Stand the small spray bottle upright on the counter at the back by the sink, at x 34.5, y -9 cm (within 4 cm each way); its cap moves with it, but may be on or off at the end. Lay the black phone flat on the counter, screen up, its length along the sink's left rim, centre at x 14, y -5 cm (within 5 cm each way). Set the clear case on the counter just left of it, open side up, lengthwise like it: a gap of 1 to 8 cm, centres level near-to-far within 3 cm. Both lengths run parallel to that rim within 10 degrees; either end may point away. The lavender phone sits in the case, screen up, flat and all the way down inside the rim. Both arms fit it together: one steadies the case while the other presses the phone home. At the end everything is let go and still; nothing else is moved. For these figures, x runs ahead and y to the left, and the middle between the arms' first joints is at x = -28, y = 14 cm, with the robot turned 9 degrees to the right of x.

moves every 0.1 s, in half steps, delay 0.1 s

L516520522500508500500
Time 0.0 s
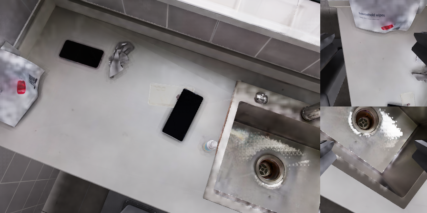C576 R611673225512595530593479531083e640629171 L384626303500600502534498594083e431574281

L533540543501518502500
L545558560499526504500
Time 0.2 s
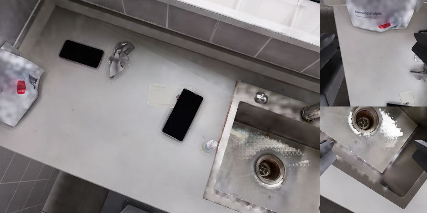C576 R611673225512595530593479531083e640629171 L387629306501600502537497593083e431576281

Re517476489 L555568569499532504500
Re519472487 L558572570499534503500
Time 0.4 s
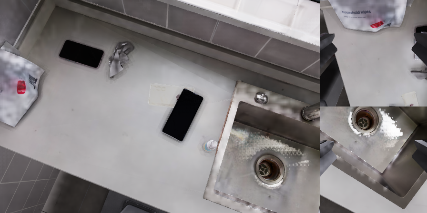C576 R610673224511595530593480531083e641628171 L392635313500600502546498589083e434581280

R505496502 L558572572499534503500e502568506
L566576565499536504500e501576504
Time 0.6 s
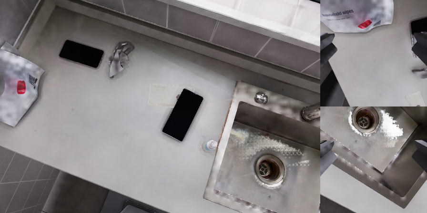C576 R611673224512595529593479531083e642626170 L399643321500600502556498582083e435586279

L570580553499540504500
Re513478489 L580576539501544504500
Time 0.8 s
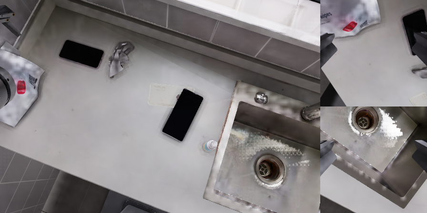C576 R611673224512595530593479531083e642626170 L405650327499600503567499575083e435593280

Re514478491 L588574530501548504500
R474498516504502505500 L595570510501552504500e501588478
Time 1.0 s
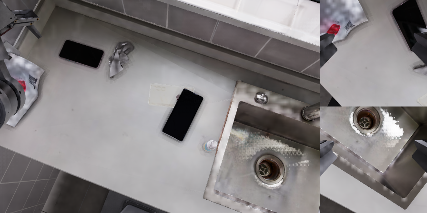C576 R610673225511595529593479531083e643625170 L414658332498600504578499563083e437599277

R441500530506504511500 L602568493503554501500e473630491
R420500542509502514500 L595574487503546503500
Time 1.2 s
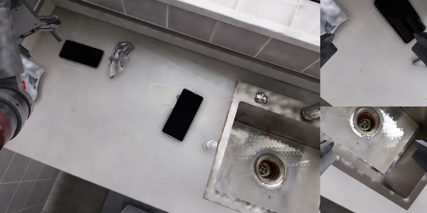C576 R608673226510595531594481528083e642626173 L425664333499600506588498547083e436608276

R410500550510500516500e470518564 L585584482502536506500
R408500551510500516500 L549576506499500504500
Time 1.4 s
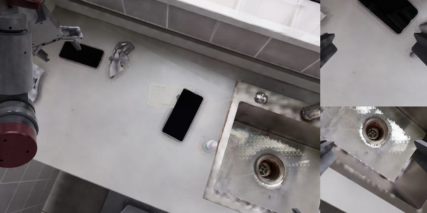C576 R599673231505594534595485526083e638629180 L435671332499600508594498534083e432620275

R410498550512500515500 L510568528499464503500
R409500548512500515500 L484544538501452502500
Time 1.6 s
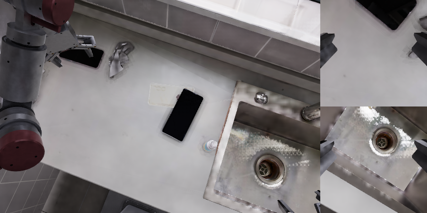C576 R590673236501593537596489525083e635631187 L439680333497600507592500539083e430625275

R411500547511500513500 L474528539500450500500
R410502546510498511500 L468522541500450500500
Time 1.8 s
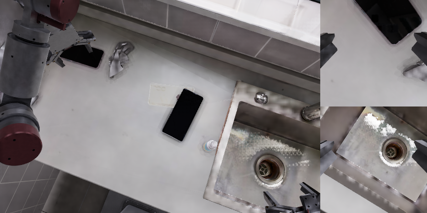C576 R581673241496591541597494523083e630634192 L436684337495600507582501557083e428624277

R409504544508498510500 L466518540500450500500
R411506543507498508500 L466516540502448499500
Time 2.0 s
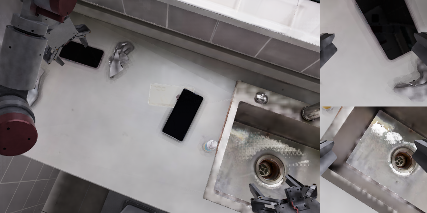C576 R572673246493589545597497523083e625636198 L433686341494600505570501572083e426623280

R413506542507498506500 L466516540502450499500
R414512540504498505500e430522542 L475524537500452500500
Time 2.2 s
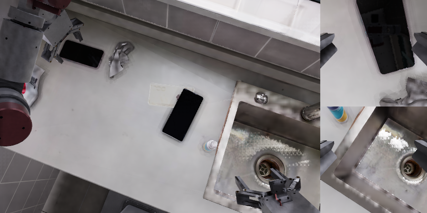C576 R563674250490588547597499522083e618638203 L429688345493600504554500584083e424622283

R414514538e423522539 L481530535500454500500
R426516529 L502532516500476500500
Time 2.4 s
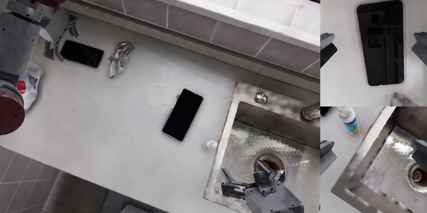C576 R554675255488587548597501522083e611640207 L426691349492600503536500593083e421621287

R439514525 L519532499
R468506516 L518520496
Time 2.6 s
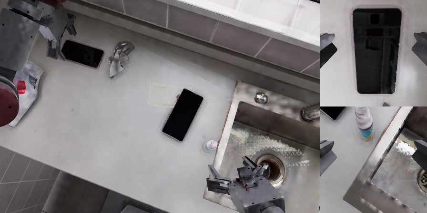C576 R547677257488587548597501523083e604642210 L426694350491600503530500596083e420620288

R489500506 L508506499
Re500502500 L504502501
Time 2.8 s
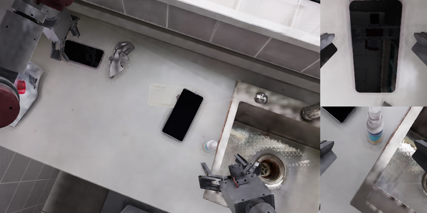C576 R543677258487587547597501524083e601642211 L428695350491600503530500595083e420620288

R503502503e501502497 L504500501
R503504501 L504500501
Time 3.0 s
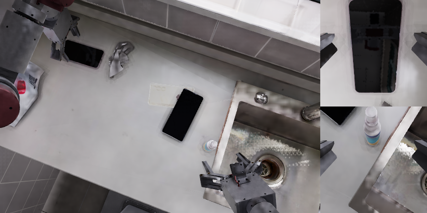C576 R544677259488587548597501523083e601642211 L428695350492600503530500595083e420620288

L504500501
hold
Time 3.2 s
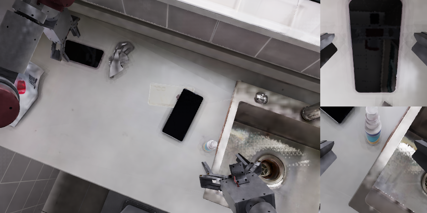C576 R544677259488587548597501523083e601643211 L428695350492600503530500595083e420620288

hold
hold
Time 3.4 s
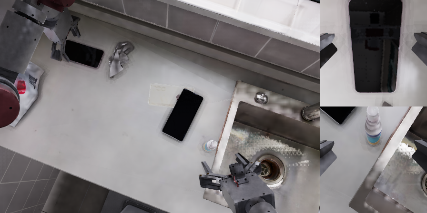C576 R544677259488587548597501524083e601643211 L428695350492600503530500595083e420620288

hold
R495520515504500501490 L512514498
R492542531509500501490 L526526495
R495556532509500501483 L525526493
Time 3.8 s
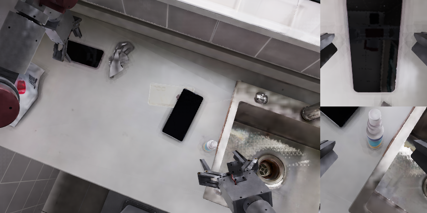C576 R543679261487585551597501524078e602644209 L430697350492600503530500595083e420620288

R495558534510500503489e509542448 L519524495
R495554532507500502485e501540451 L516522496
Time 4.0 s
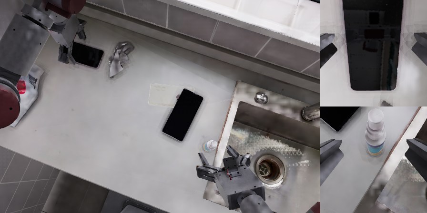C576 R542685266486583554597500525068e604647205 L433700349492600503530500595083e420621287

R493552526505502502491 L515520495
R494530513503502501494 L509512497
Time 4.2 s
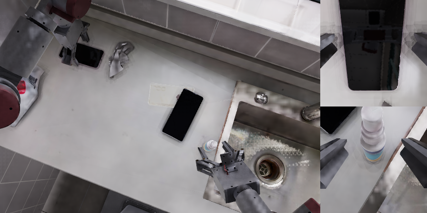C576 R541690269486582556597500524059e604651200 L435702349492600503530500595083e420621287

R501510502 L502504499
R500500500500500500460
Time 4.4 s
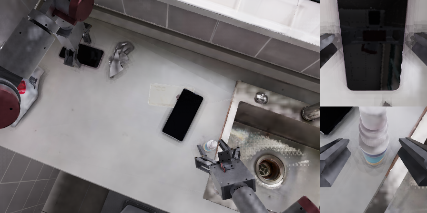C576 R541693270486581557597500524057e604652198 L435703349492600503530500595083e420621287

R500500500500500500460
R500500500500500500470
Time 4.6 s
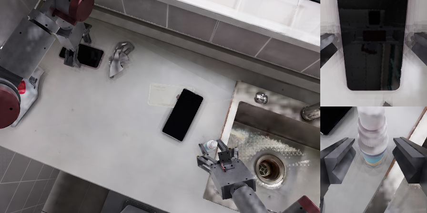C576 R541693270486581557597500524036e604652198 L435703349492600503531500595083e420621287

R500500500500500500489
R500500500500500500489
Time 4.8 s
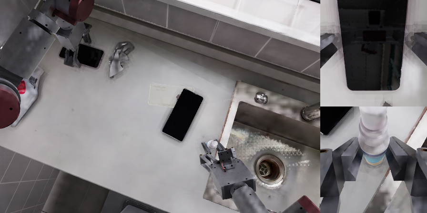C576 R541693270486581557597500524027e604652198 L435703349492600503531500595083e420621287

R500500500500500500489
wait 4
R500478500
R500456500
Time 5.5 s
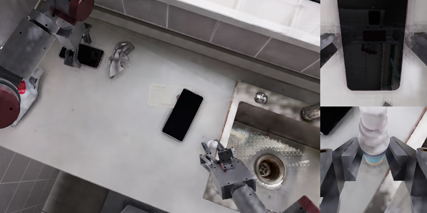C576 R542692270486581557597500523027e604652199 L435703349492600503531500595083e420621287

R499450503
R498454501
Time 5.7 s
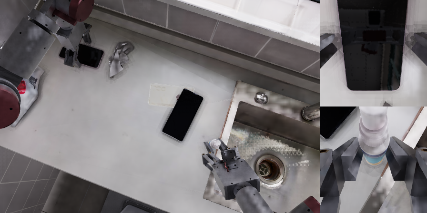C576 R542688270487581557597500523027e604650201 L435703349492600503531500595083e420621287

R498472501
R497490503
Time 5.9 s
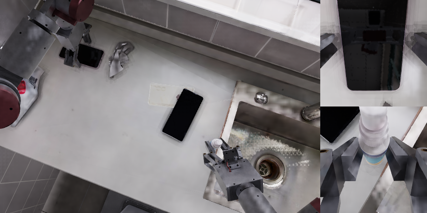C576 R542684270487581557597500523027e603649204 L435703349492600503531500595083e420621287

Re496506495
Re497506492
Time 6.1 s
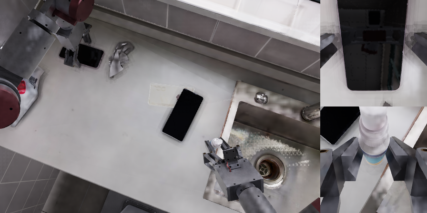C576 R542683271487581557597500523027e602649204 L435703349492600503531500595083e420621287

hold
hold
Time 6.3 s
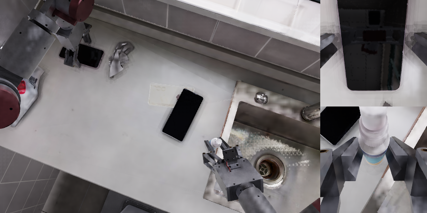C576 R542683270486581557597500523027e602649204 L435703349492600503531500595083e420621287

hold
R511500536500504500490 L500500500500502500491
R520500572500508500490 L500500500500502500491
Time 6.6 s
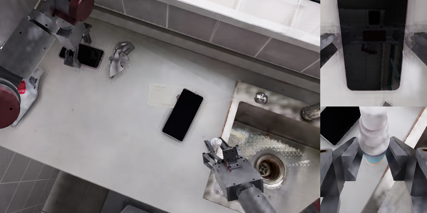C576 R542683272487581557597500523027e602649205 L435703349492600503531500595082e420621287

R526498601503510501490 L500500500500500500477
R529498613502512499490 L499500498500500500482
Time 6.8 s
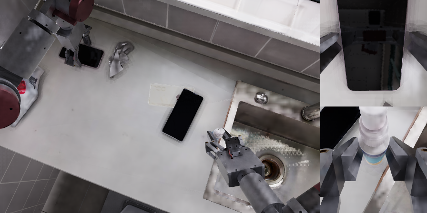C576 R545683280488581557598500520027e601647206 L435703349492600503531500595073e420621287

R532498618500514500490e463484533 L500500500500500500488
R529494619501512502490e453484534 L500500500500500500488
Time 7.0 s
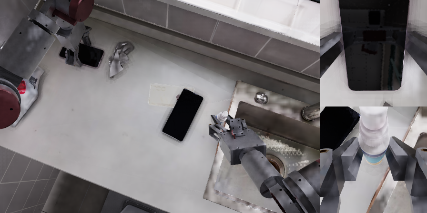C576 R548684292492581558599499515027e599645210 L435703349492600503531500595071e420621287

R527500614499514503490 L500480500500500500488
R526496618500514500490 L500462500
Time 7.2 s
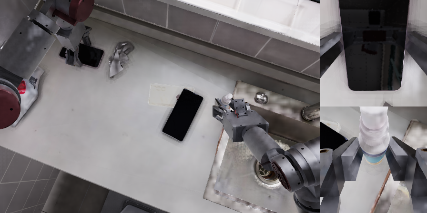C576 R552684305494581558599500510027e595643213 L435703348492600502531500595071e421621287

R524500613502512499490 L500458500
R521504603503510501490e443464538 L501460502
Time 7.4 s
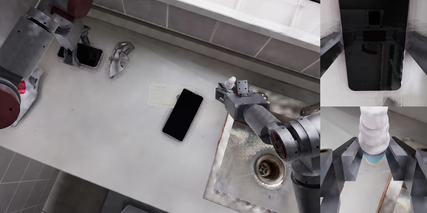C576 R555684317497581558600500505027e591639218 L435700348491600502531501595071e421620287

R511526564e450488516 L501478502
R498548530 L503492501
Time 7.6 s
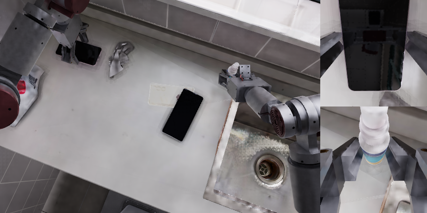C576 R558685327499581559600500502027e586636221 L435696348492600502531501595071e422618287

R499544509
R498532501
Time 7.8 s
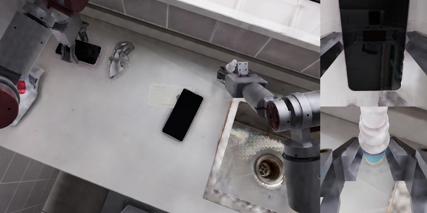C576 R558690330499581559600501501027e584637221 L435696348492600502531501595071e422618287

R499516498499502498540e483508495
R499506498497502499540e484504497
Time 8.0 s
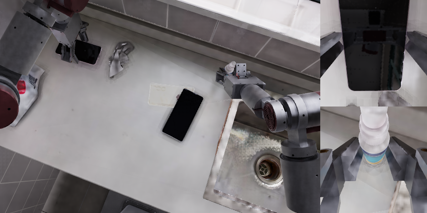C576 R558692330499581559600500501031e583637221 L435696348492600502531501595071e422618287

R497504497498500501540
R497500499500500500528
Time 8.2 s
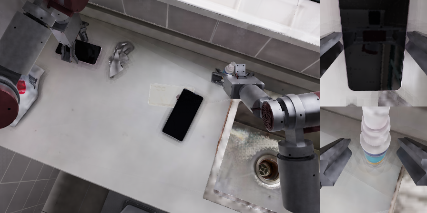C576 R558693330500581559600500501061e582638220 L435696348492600502531501595071e422618287

R500500500500500500515
R500502500500498500506
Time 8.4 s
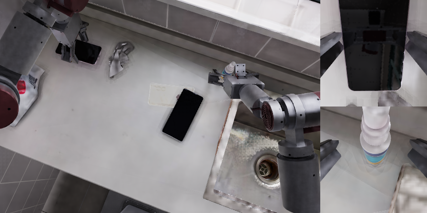C576 R558693330500581559600500501079e581638220 L435696348492600502531501595071e422618287

hold
hold
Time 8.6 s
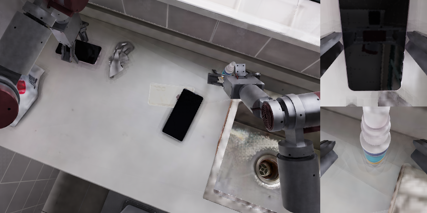C576 R558693330500581559600500501081e581638220 L435696348492600502531501595071e422618287

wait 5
R499490475
R500482447
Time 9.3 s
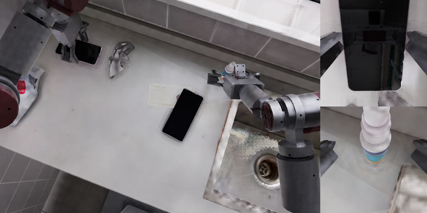C576 R557692329499581559600500502081e582639220 L435696348492600502531501595071e422618287

R484484427496506501500
R472486417494514500500
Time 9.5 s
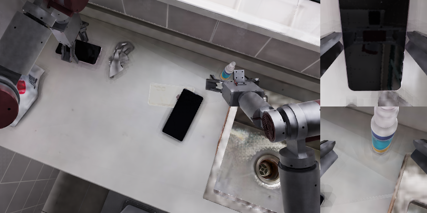C576 R556690322499581559600501501081e583641218 L435696348492600502531501595071e422618287

R439492426492522501500e431514493
R413500438488530502500e393496505
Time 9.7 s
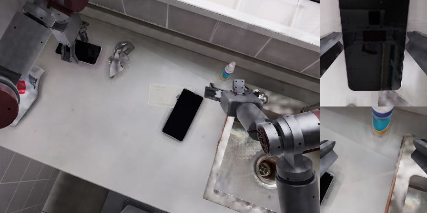C576 R553688314503582556600501493081e580643216 L435696348492600502531501595071e422618287

R391500442485532505500
R392494448488532507500
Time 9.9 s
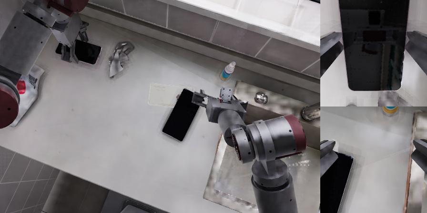C576 R544689307509585551598502480081e570643216 L435696348492600502531501595071e422618287

R394494449488532507500
R397494450488530507500
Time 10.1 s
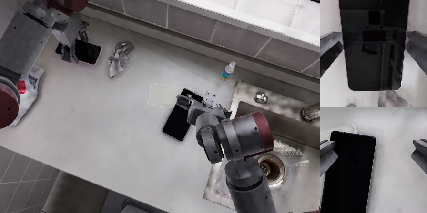C576 R534689302513588545594503466081e559639218 L435696348492600502531501595071e422618287

R431508470494516502500
R465522487498504501500
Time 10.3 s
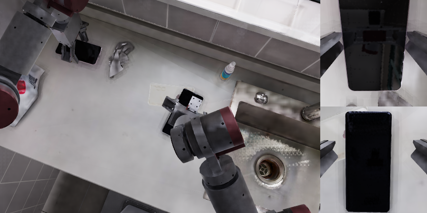C576 R524689297515590540590504457081e551635218 L435696348492600502531501595071e422618287

R490518495
R497506497
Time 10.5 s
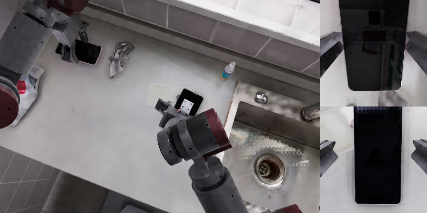C576 R521691296516591540590504456081e548634217 L435696348492600502531501595071e422618287

hold
hold
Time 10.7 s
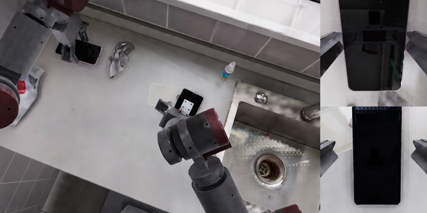C576 R522692296516591539589504456081e548634217 L435696348492600502531501595071e422618287

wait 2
R503520501
R505538502
R506542498
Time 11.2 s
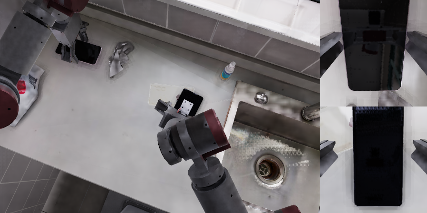C576 R521694296515591540590504456081e548635217 L435696348492600502531501595071e422618287

R504536499
R502530499
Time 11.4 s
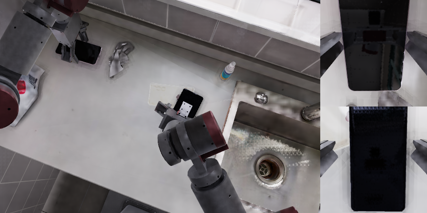C576 R521698296515591540590504456081e548637216 L435696348492600502531501595071e422618287

R502522499
R500512500
